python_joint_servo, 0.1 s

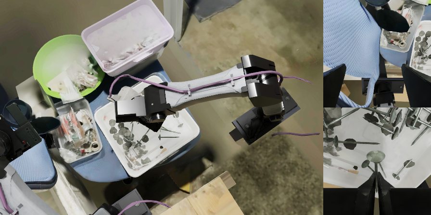R joints 63 114 91 -58 6 35, 177 33 84, 16 9 -98, 45 -89 0, 3. L joints 11 86 110 -87 5 10, 277 354 316, 46 -1 -89, 0 -100 1, 87. Camera 15 117 1022, 20 -13 -97, -56 -83 0
right.servo_j([1.092, 1.995, 1.583, -1.006, 0.110, 0.619])
right.gripper.move(0.003)
left.servo_j([0.189, 1.508, 1.919, -1.519, 0.093, 0.167])
left.gripper.move(0.087)

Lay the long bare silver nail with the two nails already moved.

right.servo_j([1.094, 1.899, 1.338, -0.885, 0.084, 0.506])
right.gripper.move(0.000)
